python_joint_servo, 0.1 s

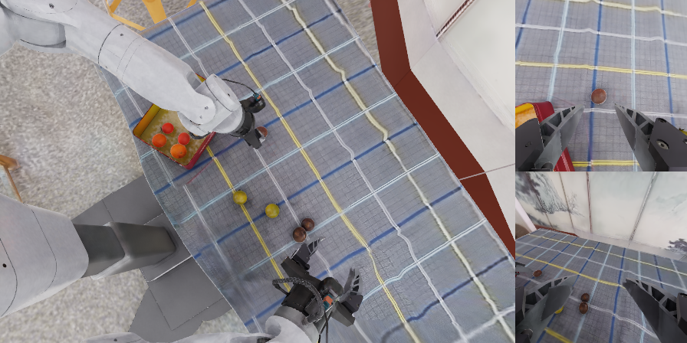R joints -91 -82 117 -119 -25 52 61, 465 -296 246, 80 24 -56, 28 -96 0, 79. L joints 24 -63 6 -82 -130 15 59, 492 58 72, 36 -4 -93, 5 -100 7, 49. Camera 360 -189 878, 10 17 -98, 86 -51 0
right.servo_j([-1.588, -1.439, 2.044, -2.079, -0.438, 0.904, 1.072])
right.gripper.move(0.079)
left.servo_j([0.413, -1.099, 0.098, -1.424, -2.271, 0.270, 1.024])
left.gripper.move(0.049)

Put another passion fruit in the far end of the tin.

left.servo_j([0.420, -1.097, 0.087, -1.424, -2.268, 0.274, 1.028])
left.gripper.move(0.048)
